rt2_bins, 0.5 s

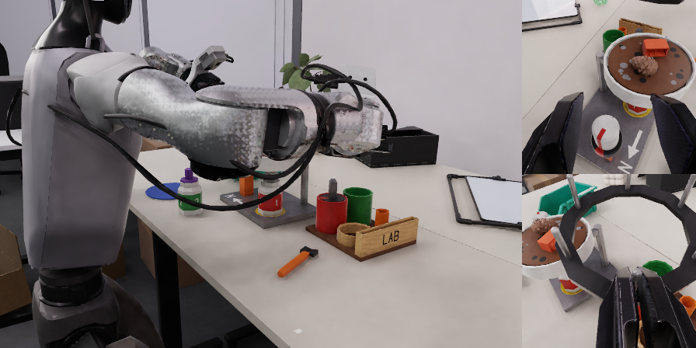R 332 -150 185, 54 79 -29, 81 -59 -9, 5. L 299 135 199, 45 -77 -46, -87 -50 -3, 46. Camera -116 -660 327, 49 82 -29, 86 -51 0

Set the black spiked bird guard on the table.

0 126 84 114 127 116 114 255 126 106 130 145 138 134 119
